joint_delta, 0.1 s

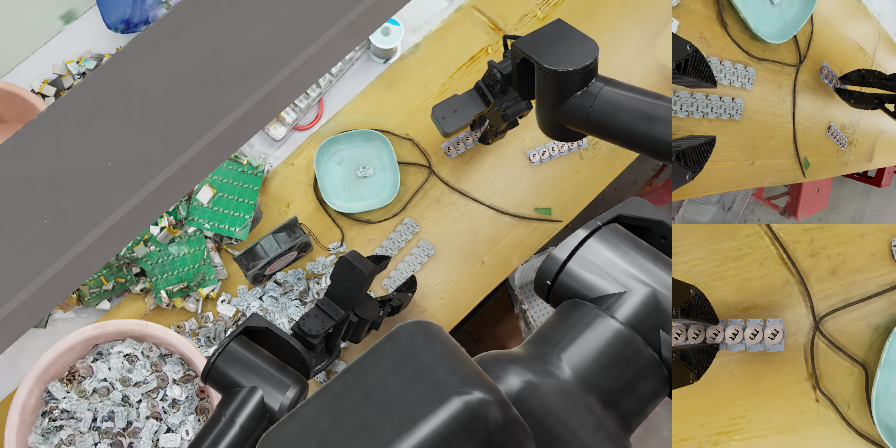R joints 18 -60 8 -94 21 20 59, 274 -494 37, 2 1 -100, 97 -24 2, 16. L joints -27 20 -81 -99 30 34 -8, 194 -203 75, -2 -78 -63, -98 -12 18, 42. Camera 119 -2 1168, 18 -17 -97, -68 -73 0

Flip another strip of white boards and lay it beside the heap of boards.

R656473369408461434410493 L557542589512626440451501
